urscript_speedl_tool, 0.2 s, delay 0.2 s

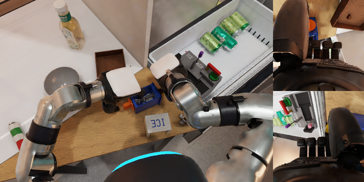R 97 572 273, -15 99 -1, -42 -5 91, 21, tips -63 82 184, -69 121 189, -56 85 122, -74 95 117, -93 101 109. L -25 563 217, 27 96 -2, -88 23 -42, 70, tips -25 -50 201, -26 -140 207, -29 -83 134, -49 -88 131, -70 -93 128. Camera 630, 0 91 41, 100 0 0

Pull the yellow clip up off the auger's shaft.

speedl(in_tool([0.000, 0.000, 0.000, 0.00, 0.00, 0.00]), a=5) # right
rq_move(235) # right
set_thumb([0.000, 0.000, 0.000]) # right
set_index([0.000, 0.000, 0.000]) # right
set_middle([0.000, 0.000, 0.000]) # right
set_ring([0.000, 0.000, 0.000]) # right
set_little([0.000, 0.000, 0.000]) # right
speedl(in_tool([-0.004, 0.004, 0.017, 0.01, 0.03, 0.00]), a=5) # left
rq_move(199) # left
set_thumb([0.001, -0.046, -0.011]) # left
set_index([0.001, 0.040, -0.013]) # left
set_middle([0.000, 0.000, 0.000]) # left
set_ring([0.000, 0.000, 0.000]) # left
set_little([0.000, 0.000, 0.000]) # left
